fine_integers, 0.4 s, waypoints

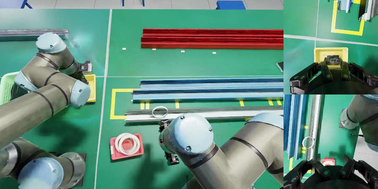R 103 -97 178, -1 0 -100, -99 -16 1, 88. L 399 286 88, 0 0 -100, -100 -10 0, 49. Camera 72 0 755, 38 -2 -93, -2 -100 2
10259,-9735,17779,23958,-20285,-88,8758,39854,28631,8789,23252,-21100,-51,4857

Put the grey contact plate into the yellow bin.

10271,-9741,17785,23968,-20300,-68,8753,40530,28656,7855,23390,-20974,-44,862
